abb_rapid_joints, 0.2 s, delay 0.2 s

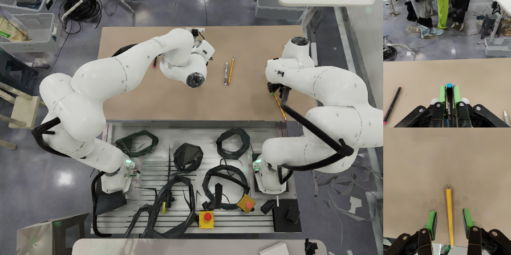R joints 1 -16 -4 -154 -5 128 -14, 352 -439 36, -18 -4 -98, 28 -96 -1, 38. L joints -23 1 -25 -123 85 138 -111, 526 -7 227, 88 0 -48, 0 -100 -1, 9. Camera -205 -1 1150, 31 1 -95, 0 -100 -1
T_ROB_R: MoveAbsJ [1.3,-16.3,-4.5,-153.8,-5.5,128.1,-14.5], vmax, fine, tool0;
T_ROB_R: g_MoveTo 38.4;
T_ROB_L: MoveAbsJ [-23.2,1.4,-25.0,-123.1,85.5,138.2,-111.1], vmax, fine, tool0;
T_ROB_L: g_MoveTo 9.2;

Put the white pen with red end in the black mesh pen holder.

T_ROB_R: MoveAbsJ [1.1,-14.5,-4.5,-156.0,-6.1,132.7,-13.9], vmax, fine, tool0;
T_ROB_R: g_MoveTo 0.0;
T_ROB_L: MoveAbsJ [-24.1,8.1,-25.2,-124.6,95.7,135.7,-122.6], vmax, fine, tool0;
T_ROB_L: g_MoveTo 0.0;
